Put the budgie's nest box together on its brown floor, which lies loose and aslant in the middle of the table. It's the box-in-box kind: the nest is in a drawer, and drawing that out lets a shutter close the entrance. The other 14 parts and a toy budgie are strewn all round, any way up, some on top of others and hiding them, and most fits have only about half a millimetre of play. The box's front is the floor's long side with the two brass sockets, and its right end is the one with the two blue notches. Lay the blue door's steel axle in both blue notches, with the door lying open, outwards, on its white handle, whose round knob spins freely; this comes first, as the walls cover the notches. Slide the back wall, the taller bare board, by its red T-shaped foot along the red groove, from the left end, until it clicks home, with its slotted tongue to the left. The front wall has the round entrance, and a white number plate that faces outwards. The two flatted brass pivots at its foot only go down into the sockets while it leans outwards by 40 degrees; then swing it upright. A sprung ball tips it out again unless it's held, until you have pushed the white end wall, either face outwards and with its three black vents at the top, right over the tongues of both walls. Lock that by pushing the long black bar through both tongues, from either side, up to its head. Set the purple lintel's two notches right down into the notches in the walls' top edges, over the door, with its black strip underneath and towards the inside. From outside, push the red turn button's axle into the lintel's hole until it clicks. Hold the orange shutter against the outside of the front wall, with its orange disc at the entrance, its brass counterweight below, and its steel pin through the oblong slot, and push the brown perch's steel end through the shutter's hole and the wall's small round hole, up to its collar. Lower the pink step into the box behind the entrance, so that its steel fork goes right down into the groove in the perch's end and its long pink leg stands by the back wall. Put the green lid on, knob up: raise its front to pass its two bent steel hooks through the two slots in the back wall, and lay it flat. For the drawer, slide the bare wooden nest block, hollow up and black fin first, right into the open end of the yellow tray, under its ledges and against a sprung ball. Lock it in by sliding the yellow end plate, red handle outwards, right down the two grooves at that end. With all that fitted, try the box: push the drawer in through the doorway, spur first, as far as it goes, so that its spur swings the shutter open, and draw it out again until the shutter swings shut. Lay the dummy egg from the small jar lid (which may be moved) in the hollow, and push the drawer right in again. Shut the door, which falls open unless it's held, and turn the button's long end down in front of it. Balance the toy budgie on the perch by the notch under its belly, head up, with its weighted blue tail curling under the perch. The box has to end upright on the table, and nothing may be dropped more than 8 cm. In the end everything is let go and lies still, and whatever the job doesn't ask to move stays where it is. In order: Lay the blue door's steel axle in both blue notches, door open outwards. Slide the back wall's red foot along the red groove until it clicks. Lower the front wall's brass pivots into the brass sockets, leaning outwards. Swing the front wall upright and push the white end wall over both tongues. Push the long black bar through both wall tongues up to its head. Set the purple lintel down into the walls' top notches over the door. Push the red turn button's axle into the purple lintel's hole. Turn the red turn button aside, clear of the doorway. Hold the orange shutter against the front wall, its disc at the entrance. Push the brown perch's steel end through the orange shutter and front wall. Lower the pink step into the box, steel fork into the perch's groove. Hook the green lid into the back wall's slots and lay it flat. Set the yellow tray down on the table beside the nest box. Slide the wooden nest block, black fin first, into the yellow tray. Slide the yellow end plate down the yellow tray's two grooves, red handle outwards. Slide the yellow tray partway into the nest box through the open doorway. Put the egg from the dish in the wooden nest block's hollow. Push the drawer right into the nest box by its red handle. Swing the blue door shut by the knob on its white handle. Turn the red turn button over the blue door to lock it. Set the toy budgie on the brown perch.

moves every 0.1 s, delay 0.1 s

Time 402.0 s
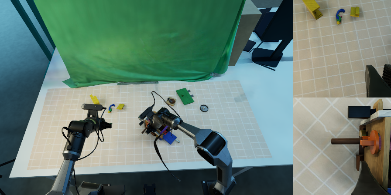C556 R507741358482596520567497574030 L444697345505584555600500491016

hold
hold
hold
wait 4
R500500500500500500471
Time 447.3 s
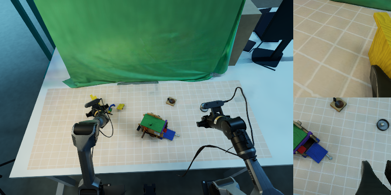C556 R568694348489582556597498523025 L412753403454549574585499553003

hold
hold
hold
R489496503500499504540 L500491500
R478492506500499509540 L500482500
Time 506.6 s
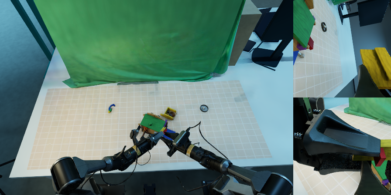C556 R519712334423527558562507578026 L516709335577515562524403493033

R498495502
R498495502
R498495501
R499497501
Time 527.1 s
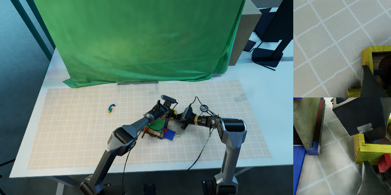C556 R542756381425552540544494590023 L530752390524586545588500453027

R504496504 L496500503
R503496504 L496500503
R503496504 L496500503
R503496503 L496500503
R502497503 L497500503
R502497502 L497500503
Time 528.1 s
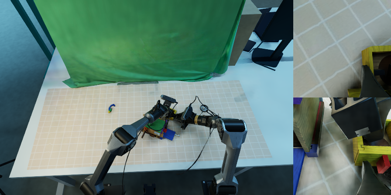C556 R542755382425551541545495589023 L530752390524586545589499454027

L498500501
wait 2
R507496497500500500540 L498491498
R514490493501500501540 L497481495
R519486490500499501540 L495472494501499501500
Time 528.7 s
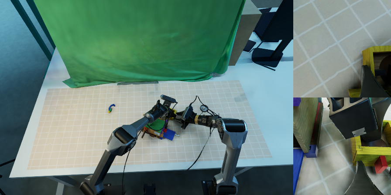C556 R544754383425551542546494589048 L529751390524586545589499454027

R520485485499498501527 L494464493
R508486490498498503515 L488463494500498500500
R496487496497498504500 L482464495500498500500
R492493498497498503500 L475465497500497500500
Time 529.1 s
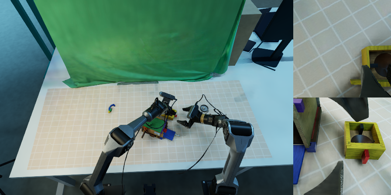C556 R549748381424550543546494589084 L527741389523585547590500456027

R493496498498498502500 L469466498500497501500
R495499497 L474474499
R495500496 L473476497499497501500
R495500496 L470475496499497500500
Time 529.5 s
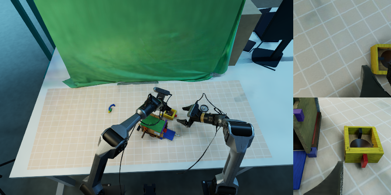C556 R549747382424549542547496588085 L519731390521585548591501459027

R495501496 L467473494499497500500
R496501497 L476479495
R498501498 L474480494499498500500
L470480492499497500500
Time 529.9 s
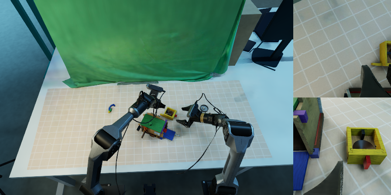C556 R548746381423549541545497589085 L509723389519585550593501463027

L466476490499497500500
L474480492
L473481491499498500500
L469482489499497500500
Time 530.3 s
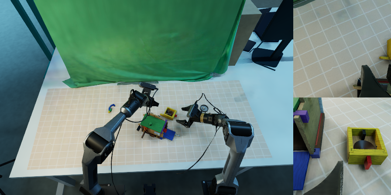C556 R548746381423549541545497589085 L500717388517585550594501466027

L465480486499497500500
L473484489
L473485487499498499500
L470485484499497499500
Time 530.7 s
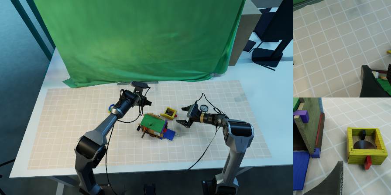C556 R548746381423549541545497589085 L489710385515584551595501470027

L465483480499497500500
L473486485
L473487483499497500500
L471489480499497499500
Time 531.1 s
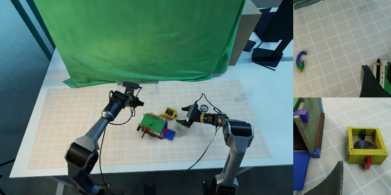C556 R548747381423549541545497589085 L479705380513584552597501474027

L466487476499496499500
L474489481
L475491480499498500500
L473493476499498500500
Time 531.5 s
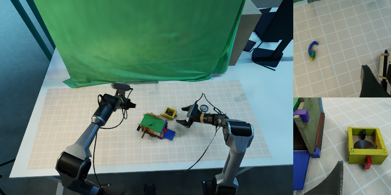C556 R548747381423549541545497589085 L469700374511584553598501479027

L468492472499497500500
L476493478
L477495476499498499500
L476497472499497499500
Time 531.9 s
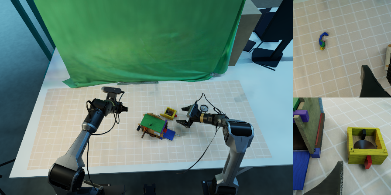C556 R548747381423549541545497589085 L460697367509584554598501482027

L472497467499496499500
L480497474
L482499476499498500500
L484501476499499500500
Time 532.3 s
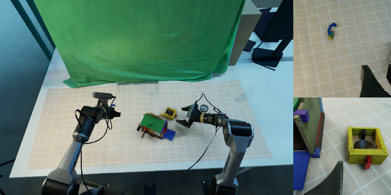C556 R548747381423549541545497589085 L453696359507584555599500487027

L485502476499498500500
L488502479
L492502484
L494503486499500499500
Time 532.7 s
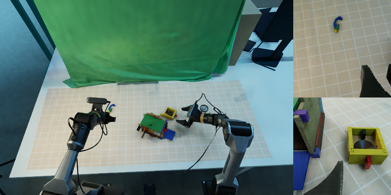C556 R548747381423549541545497589085 L447696352505583555599501490027

L495503487
L496503488499500499500
L497503489
L497503489500500499500
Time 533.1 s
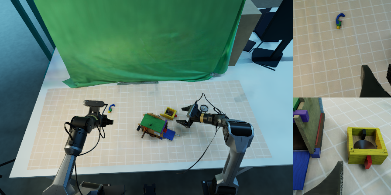C556 R548747381423549541545497589085 L445696349505583555600501491027

L497503489
L498502490
L500501493
L501502495
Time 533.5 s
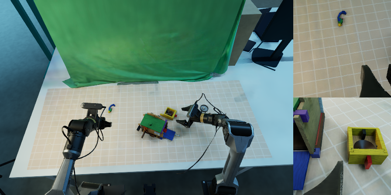C556 R548747381423549541545497589085 L443696346504583556600501492027

L502502497
L502502497
L502502497
L502502497
L502501498
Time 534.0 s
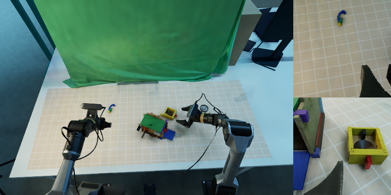C556 R548747381423549541545497589085 L443696346505583556600500491027

hold
hold
hold
R494505502500501499500
R488509505499502499500
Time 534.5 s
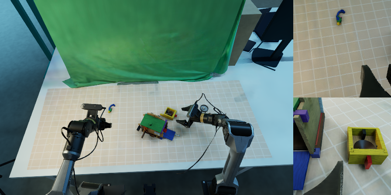C556 R548747381423549541545497589085 L444697345505583555600500491027

R485512508
R486513510
R487511512
R489509512
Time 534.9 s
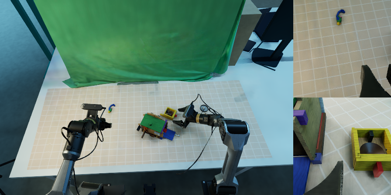C556 R543750382423549540545499589085 L444697345505583555600500491027

R492506510
R494505509
R495505509
R495505509
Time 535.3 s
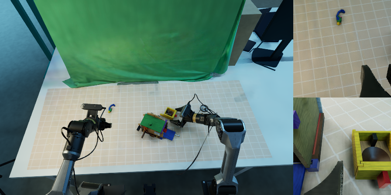C556 R539753384423550540546499589085 L444697345505583555600500491027

R495505508
R495504508
R495504508
R497503507
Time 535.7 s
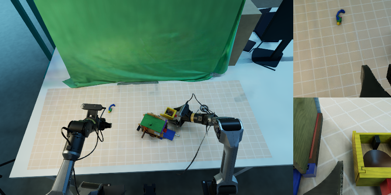C556 R536754385423550540546499589085 L444697345505583555600500491027

R499502506
R500501505
R501501504
R501501504
